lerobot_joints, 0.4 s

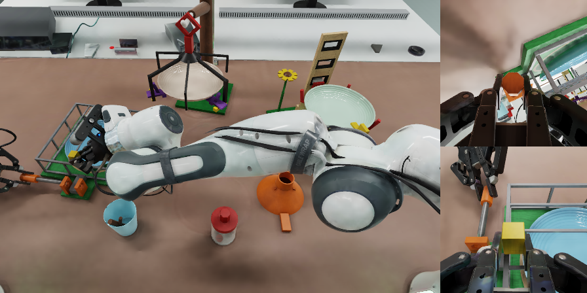R joints 60 76 19 -46 19 175 -41, 359 368 96, 14 81 -58, 99 -17 0, 23. L joints 8 17 20 -150 -65 113 20, 329 518 47, 11 -83 -55, 89 -16 42, 22. Camera -134 6 728, 65 -4 -76, -2 -100 3
{"right_j1.pos": 59.7, "right_j2.pos": 76.2, "right_j3.pos": 18.7, "right_j4.pos": -46.1, "right_j5.pos": 18.7, "right_j6.pos": 174.8, "right_j7.pos": -41.4, "right_grip.pos": 26, "left_j1.pos": 8.4, "left_j2.pos": 16.6, "left_j3.pos": 20.2, "left_j4.pos": -150.2, "left_j5.pos": -64.9, "left_j6.pos": 113.3, "left_j7.pos": 20.1, "left_grip.pos": 26}

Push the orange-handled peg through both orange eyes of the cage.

{"right_j1.pos": 60.2, "right_j2.pos": 76.6, "right_j3.pos": 18.0, "right_j4.pos": -46.1, "right_j5.pos": 18.6, "right_j6.pos": 175.1, "right_j7.pos": -41.0, "right_grip.pos": 0, "left_j1.pos": 7.5, "left_j2.pos": 14.9, "left_j3.pos": 18.5, "left_j4.pos": -153.1, "left_j5.pos": -68.0, "left_j6.pos": 115.6, "left_j7.pos": 20.6, "left_grip.pos": 0}
